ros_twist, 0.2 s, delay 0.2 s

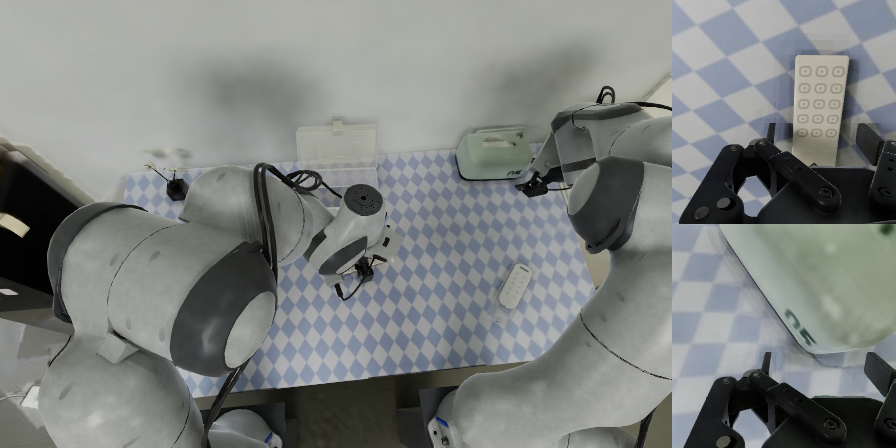R 599 -542 24, 40 25 -88, 77 -61 18, 88. L 389 -44 13, 1 -1 -100, 97 24 0, 78. Camera 74 35 950, 41 -4 -91, -9 -100 0

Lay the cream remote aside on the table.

right_twist: {linear: {x: -0.007, y: 0.004, z: 0.005}, angular: {x: 0.00, y: 0.00, z: 0.00}}
right_gripper: {position: 0.088}
left_twist: {linear: {x: 0.000, y: 0.002, z: -0.001}, angular: {x: 0.01, y: 0.00, z: -0.01}}
left_gripper: {position: 0.034}
